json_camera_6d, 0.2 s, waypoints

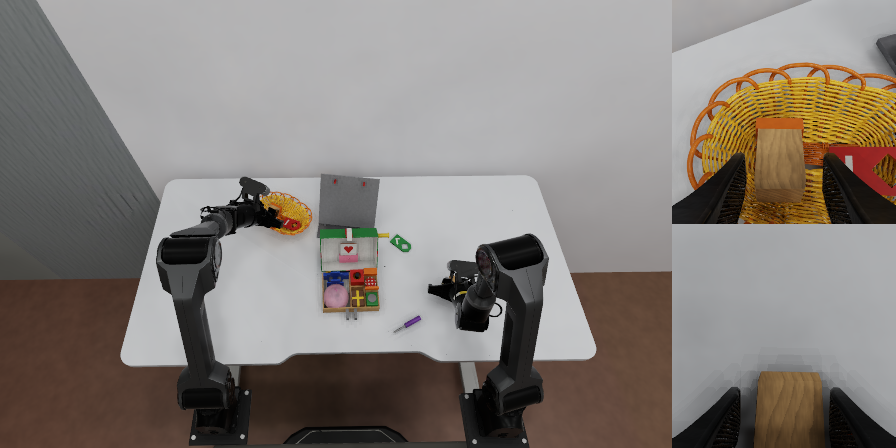R 321 157 1102, 9 -21 97, 99 11 -7, 41. L -193 -39 1165, 31 -16 94, 90 37 -24, 42. Camera 1027, 0 -54 -84
{"right": {"position": [0.321, 0.157, 1.102], "rotation": [0.090, -0.971, -0.220, 0.991, 0.108, -0.073], "gripper": 0.041}, "left": {"position": [-0.193, -0.039, 1.165], "rotation": [0.312, -0.914, -0.258, 0.897, 0.373, -0.237], "gripper": 0.042}}

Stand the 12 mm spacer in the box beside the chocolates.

{"right": {"position": [0.320, 0.161, 1.080], "rotation": [0.096, -0.969, -0.228, 0.990, 0.116, -0.076], "gripper": 0.058}, "left": {"position": [-0.193, -0.039, 1.165], "rotation": [0.311, -0.915, -0.256, 0.898, 0.372, -0.237], "gripper": 0.043}}
